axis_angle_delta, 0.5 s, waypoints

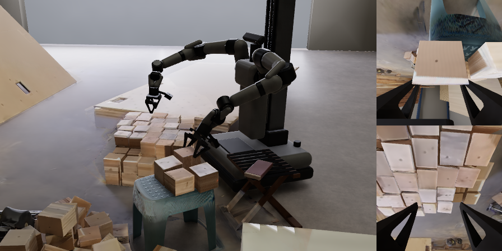R 473 -296 375, 6 -4 -100, 47 88 -1, 89. L 475 363 382, 61 13 -78, -21 98 -1, 82. Camera 972 1779 1050, -31 -89 -34, -95 33 0

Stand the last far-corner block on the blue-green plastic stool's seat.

right position: 0.0 0.0 0.0; gripper: 9.0
left position: 0.3 0.3 -1.4; rotation: 0.31 -0.71 0.63 1.0; gripper: 4.1
